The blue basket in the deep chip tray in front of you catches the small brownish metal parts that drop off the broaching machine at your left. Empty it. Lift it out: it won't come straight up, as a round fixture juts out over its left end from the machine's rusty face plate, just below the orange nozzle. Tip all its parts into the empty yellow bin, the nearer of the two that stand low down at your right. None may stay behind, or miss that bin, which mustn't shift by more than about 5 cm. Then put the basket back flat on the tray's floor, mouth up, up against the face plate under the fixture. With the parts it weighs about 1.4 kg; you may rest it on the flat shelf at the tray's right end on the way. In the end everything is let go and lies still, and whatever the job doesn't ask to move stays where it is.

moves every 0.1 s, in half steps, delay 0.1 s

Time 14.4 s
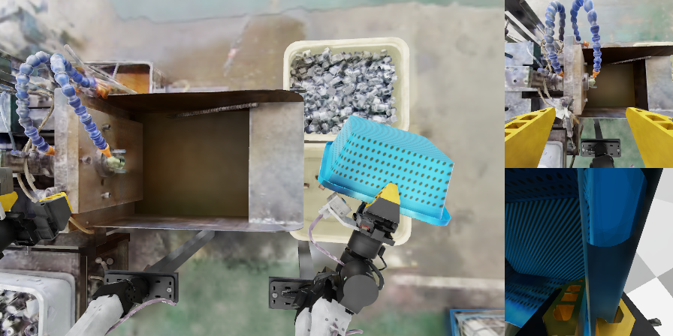C598 R545651241535481592488402484004 L384631238498588547600503498094

R537504460498534507497
R538506462498532507497
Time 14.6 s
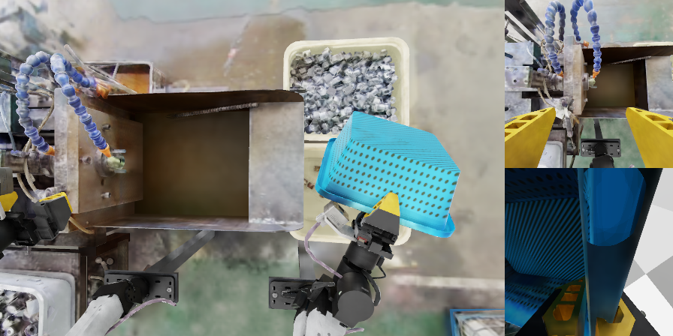C598 R542643238534473590483404477004 L384631238498588547600503498094

R539512466498532510497
R543526473494532514497
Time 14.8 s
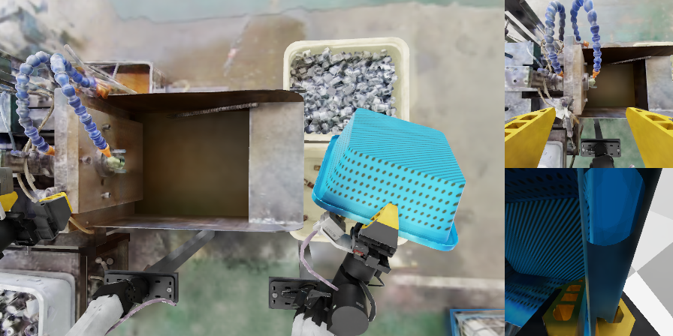C598 R540636233532465588479407470004 L384631238498588547600503498094

R550536480491532517497
R558554495485534522497
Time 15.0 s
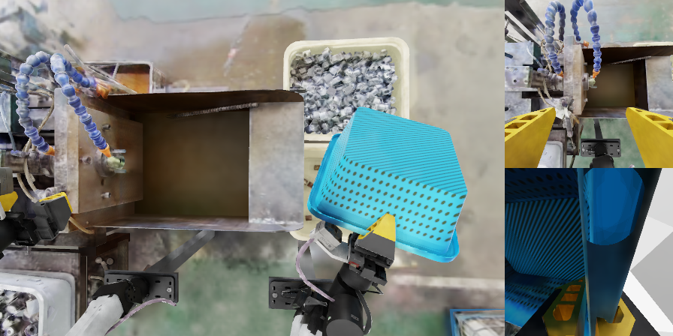C598 R537631229530459586476410465004 L384631238498588547600503498094

R565566505482534525497
R569574512478534526497
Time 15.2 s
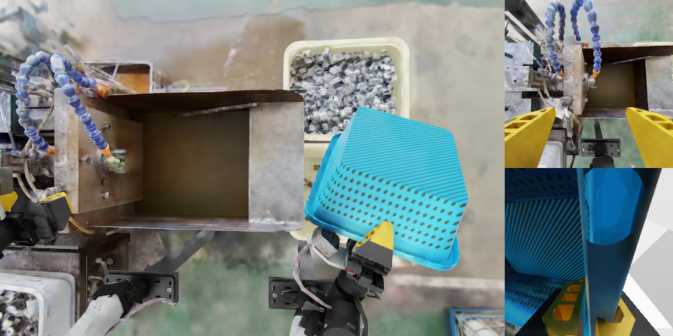C598 R536629228529456585474411462004 L384631238498588547600503498094

R572578515477534528497
R572576515478534526497
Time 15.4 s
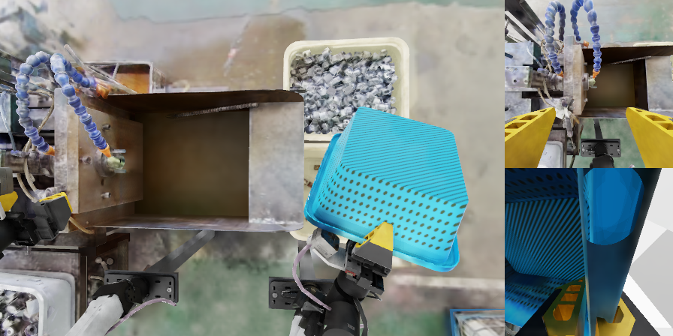C598 R536629228529457585475411463004 L384631238498588547600503498094

R570574514479534528497
R569570509481534526497
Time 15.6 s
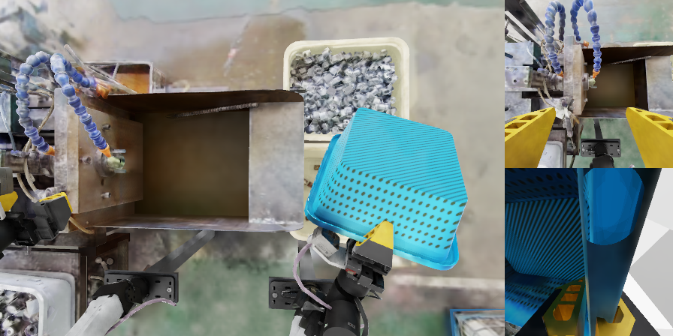C598 R537631229530458586476410465004 L384631238498588547600503498094

R564558503485532522497
R552546500490528518497
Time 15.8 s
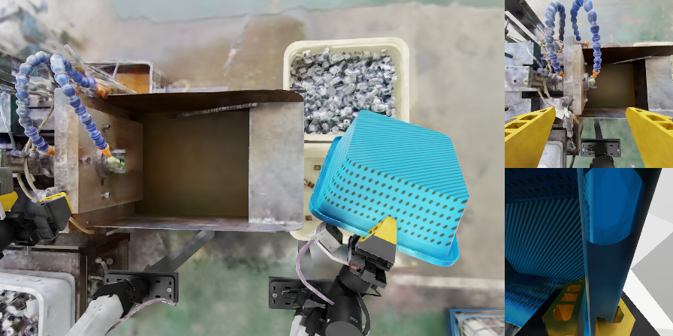C598 R540634230535463586478407469004 L384631238498588547600503498094

R544536497491524514497
R534524493495520510497
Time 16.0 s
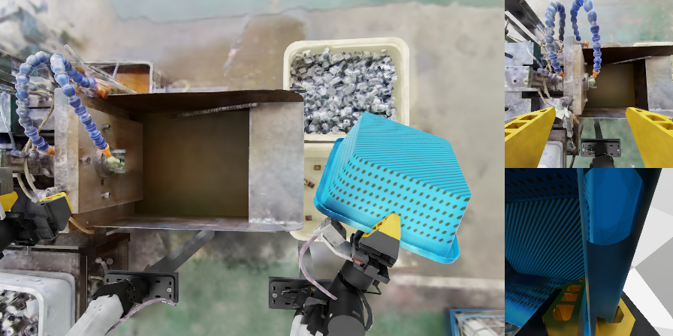C598 R542636231538466586479406472004 L384631238498588547600503498094

R527516491498516507497
R520514492500512506497
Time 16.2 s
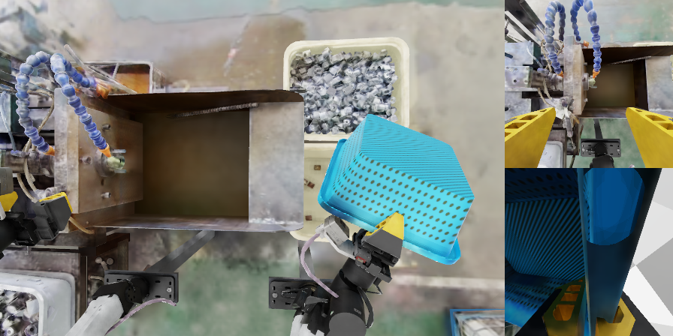C598 R544637230542468585480406474004 L384631238498588547600503498094

R513512493498508504497
R506508495
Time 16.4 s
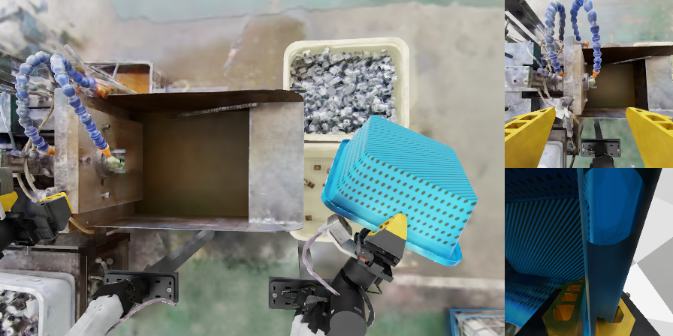C598 R545638230544468584480405475004 L384631238498588547600503498094

R501508499
R499508501
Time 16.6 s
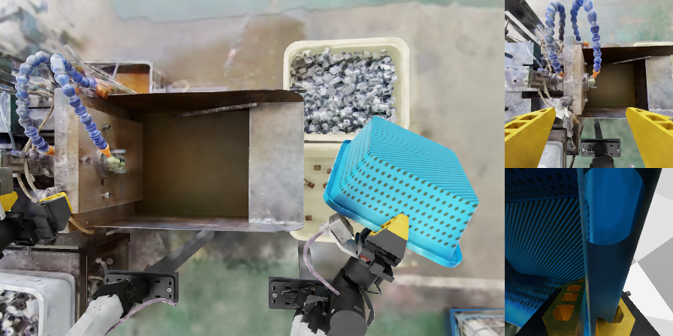C598 R546639230546469583481405475004 L384631238498588547600503498094

R499504501
hold
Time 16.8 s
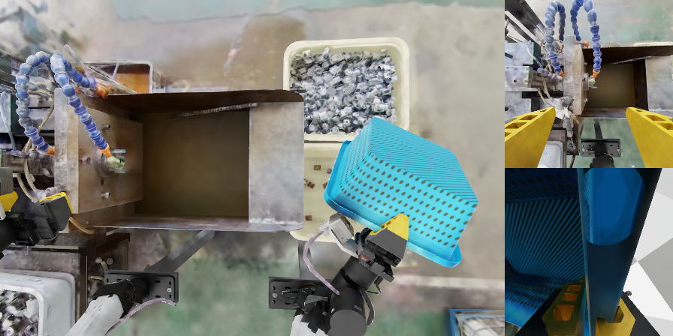C598 R546639230546470583481405476004 L384631238498588547600503498094

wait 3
R500500511494502503497
R502500523488506508497
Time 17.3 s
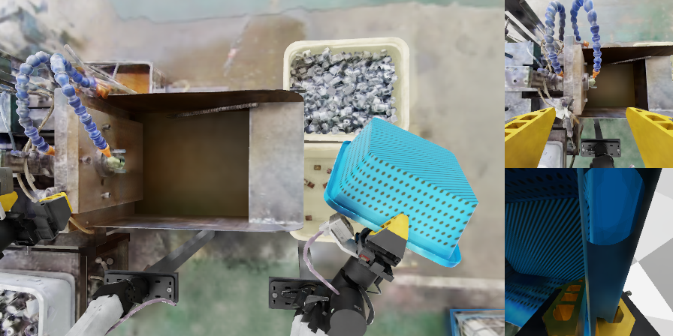C598 R546640230547470583481405477004 L384631238498588547600503498094

R507490537481514512497
R513464546481522512497
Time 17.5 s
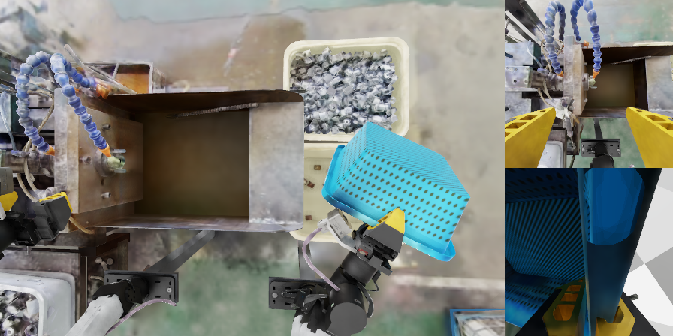C598 R545645232548480586486402485004 L384631238498588547600503498094

R521446554480532514497
R528448559474540519497
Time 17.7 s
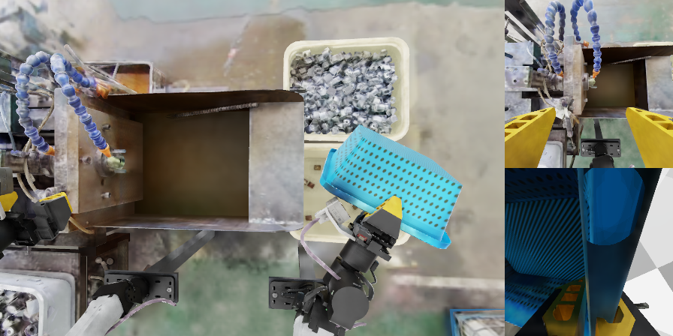C598 R545647238551492586491400495004 L384631238498588547600503498094

R532452563469546526497
R533454565472550532497
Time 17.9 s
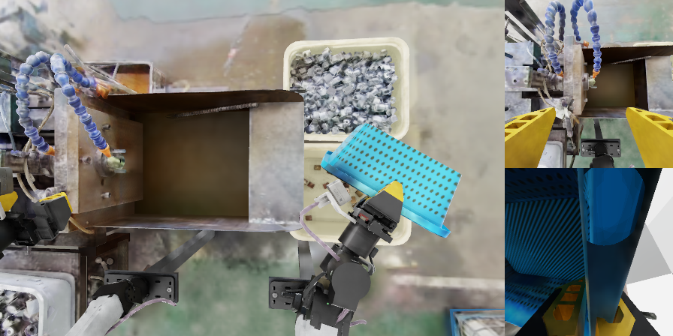C598 R546647244556507582497401511004 L384631238498588547600503498094

R529452566476552536497
R525454567482554539497
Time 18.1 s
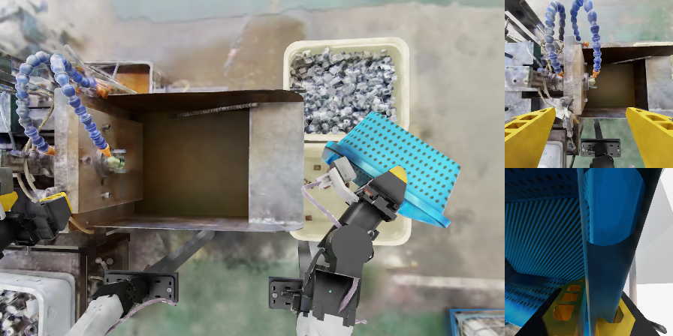C598 R548648250563526573507404527004 L384631238498588547600503498094

R519458567487554542497
R513462570492554544497
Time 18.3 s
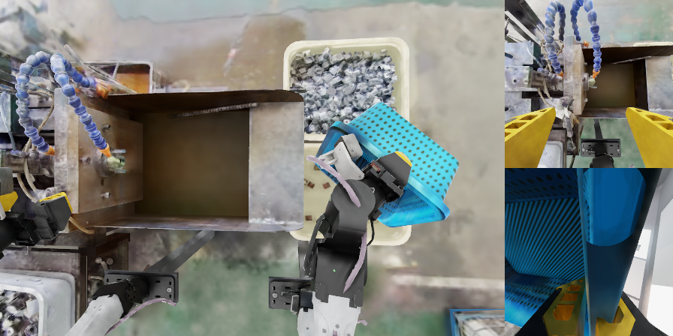C598 R549649256568543560521411540004 L384631238498588547600503498094

R504472568496552548497
R494482569499550548497
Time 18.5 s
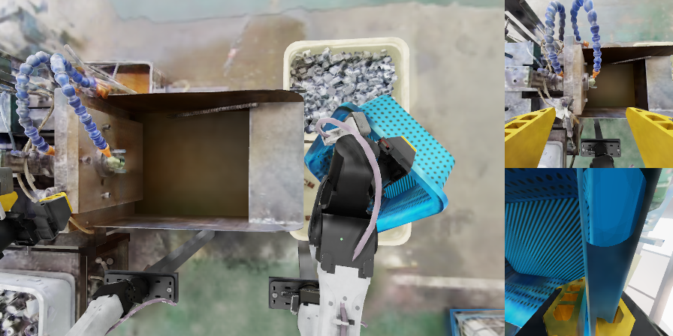C598 R550649260568557545537419546004 L384631238498588547600503498094

R477502560500548552497
R462520553500546555497
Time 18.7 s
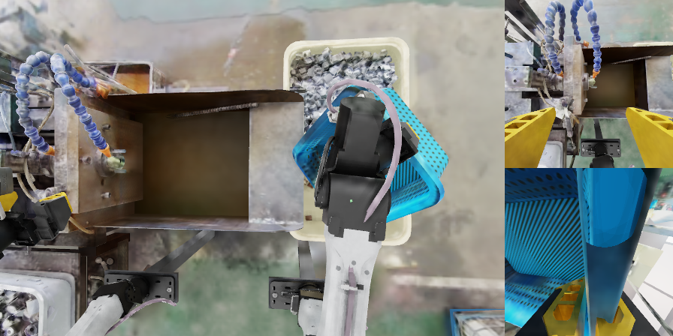C598 R549649265564571529556431545004 L384631238498588547600503498094

R435542531498544559497
R415558514498544562497
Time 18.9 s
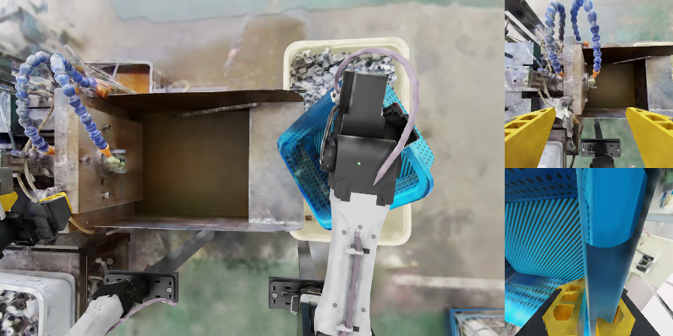C598 R546653266557580518570442541004 L384631238498588547600503498094

R380568492498540559497
R353572481500536558497
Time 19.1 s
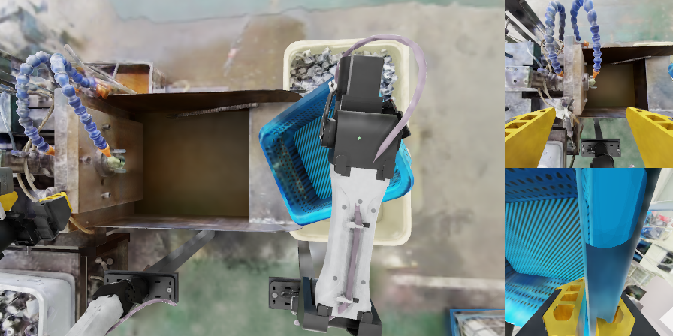C598 R541657266549586512579450536004 L384631238498588547600503498094

R332566474500532547497
R326564461494530541497
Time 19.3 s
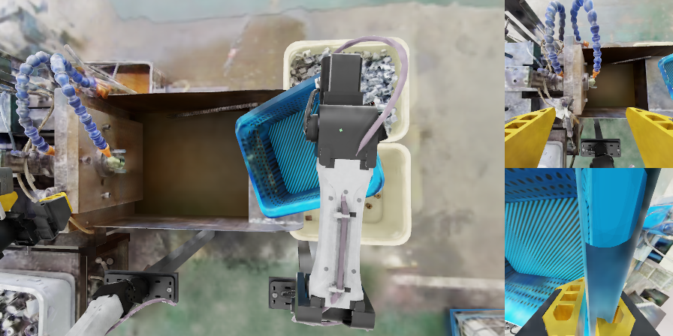C598 R530662265539592510587460530004 L384631238498588547600503498094

R326550458496530528497
R330542459498530521497
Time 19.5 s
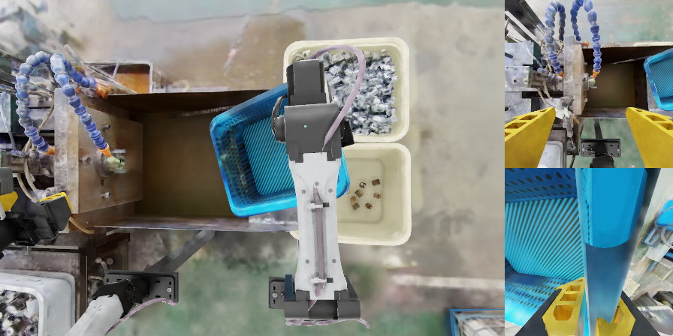C598 R516668263532595506591468526004 L384631238498588547600503498094

R333542462501530516497
R338548465500528511497
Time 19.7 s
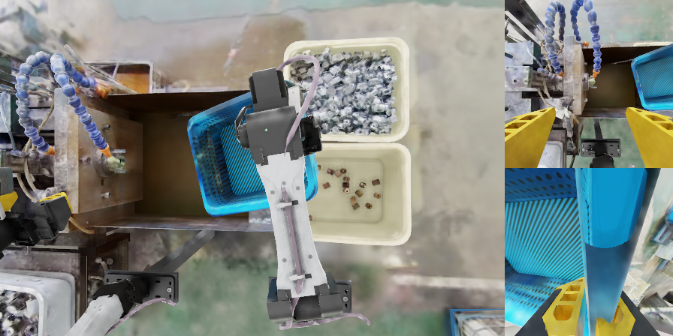C598 R502671261529596505593471522004 L384631238498588547600503498094

R344564468497528508497
R348580470494526505497
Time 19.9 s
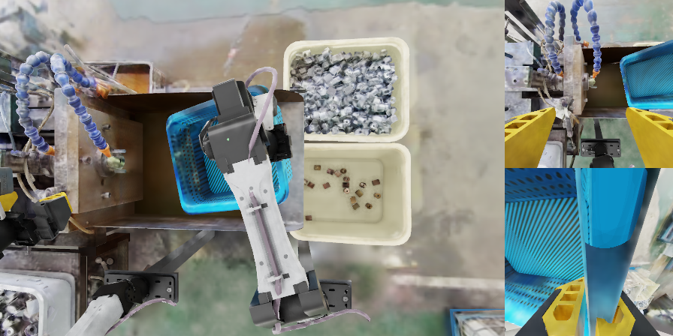C598 R489674259527596507595472518004 L384631238498588547600503498094

R355596471493524504497
R362600473494524505497
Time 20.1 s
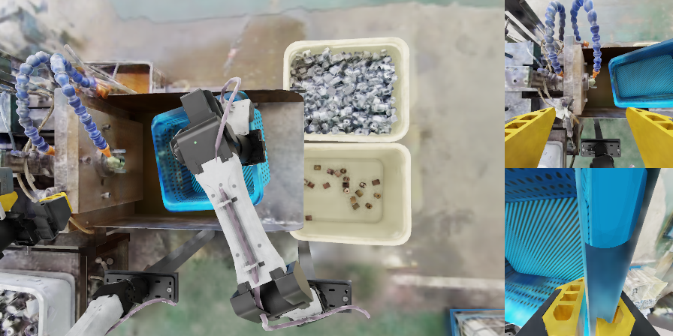C598 R476681257527596505595473514004 L384631238498588547600503498094

R389612473494520511497
R412622470495518515497
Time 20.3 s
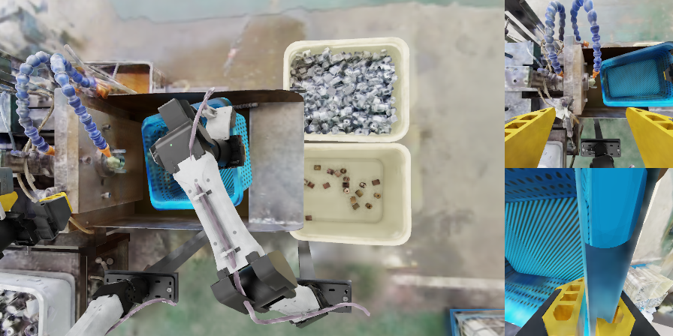C598 R465690256526597504596474511004 L384631238498588547600503498094

R453628462492514521497
R483634453487508521497
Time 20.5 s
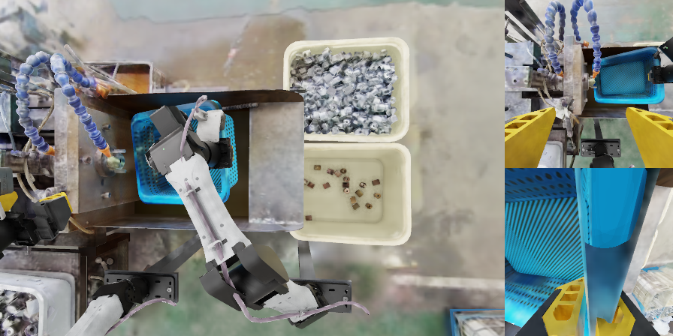C598 R457700257519598507598480507004 L384631238498588547600503498094

R499626452484504524497
R496610457485502528497
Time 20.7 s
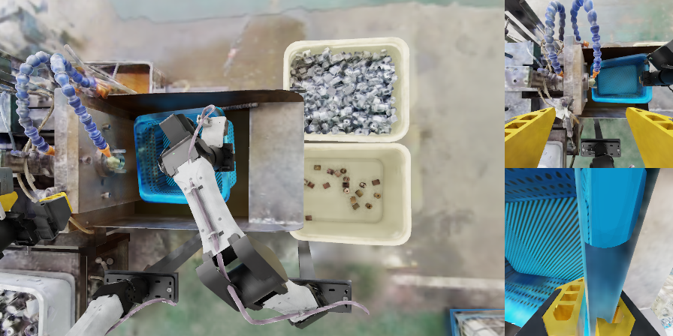C598 R456712254515599507599485505004 L384631238498588547600503498094

R490594469486500532497
R487588474486500532497
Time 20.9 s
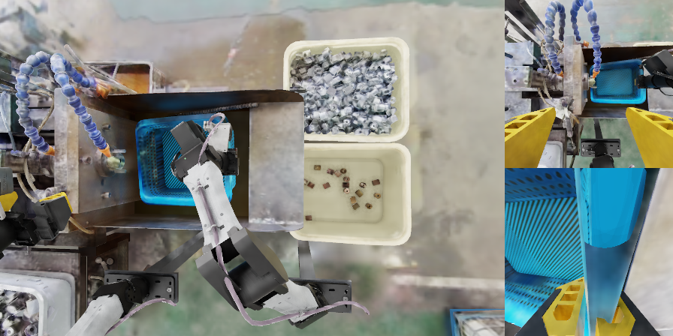C598 R454721252507600507600492504004 L384631238498588547600503498094

R484584477485498531497
R485584475482496528497
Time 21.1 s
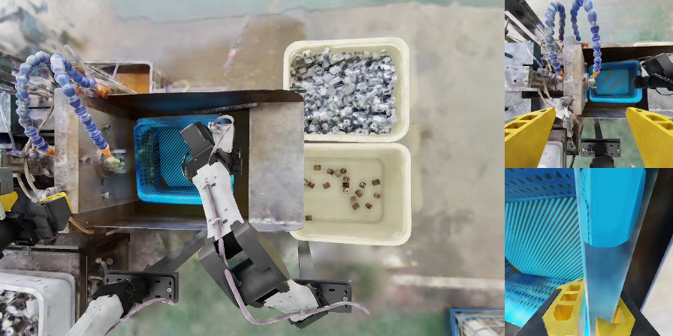C598 R453727253499600508600501503004 L384631238498588547600503498094

R487572477484496524497
R488560481485496522497
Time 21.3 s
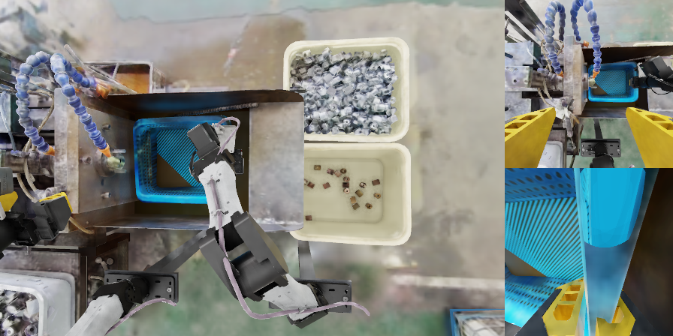C598 R451733253492599507600507503004 L384631238498588547600503498094

R495540480485496514497
R501526477486496508497
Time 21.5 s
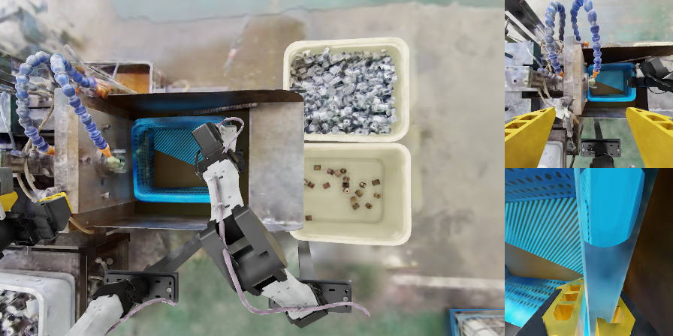C598 R450737253487599506599512503004 L384631238498588547600503498094

R502518479489496505497
R502516479490496504497
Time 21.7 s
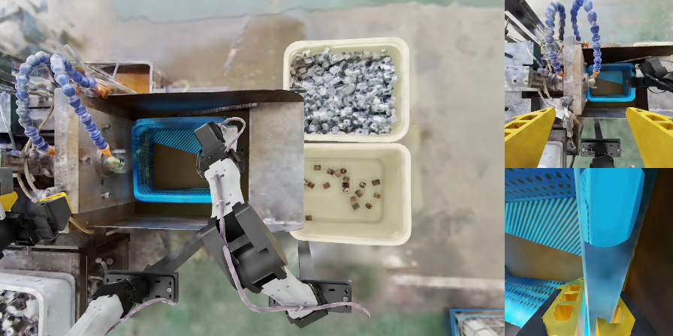C598 R450737253486599505599513503004 L384631238498588547600503498094

R502516479490496504497
R502514479490496504497
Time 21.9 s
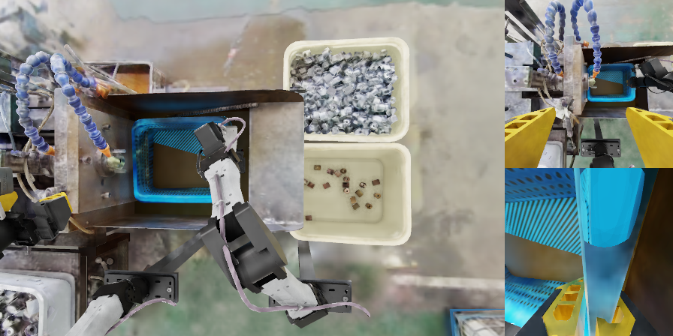C598 R450738253486599505599514503004 L384631238498588547600503498094

R502512484491498503497
R500508489494498503497
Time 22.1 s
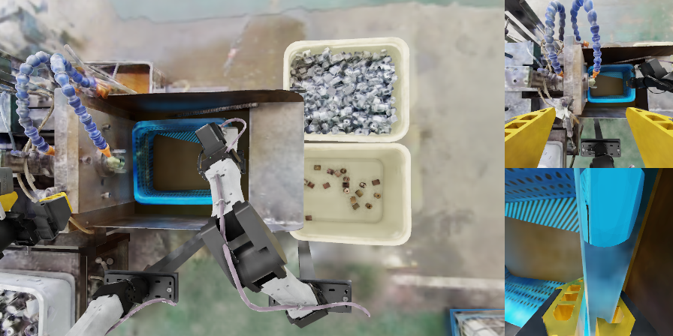C598 R450739251485599502599515504004 L384631238498588547600503498094

R502504493
R502500496
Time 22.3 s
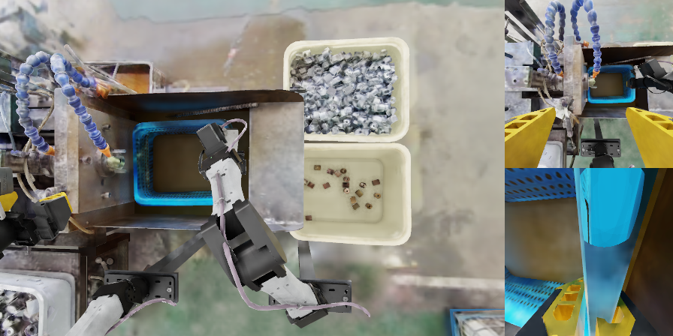C598 R450739251485599501599515504004 L384631238498588547600503498094

hold
hold
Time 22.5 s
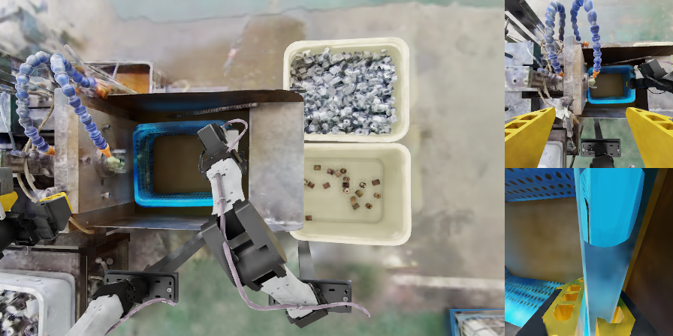C598 R450739250485599501599515505004 L384631238498588547600503498094

hold
R489500502
R479500504
R470502506500504500497
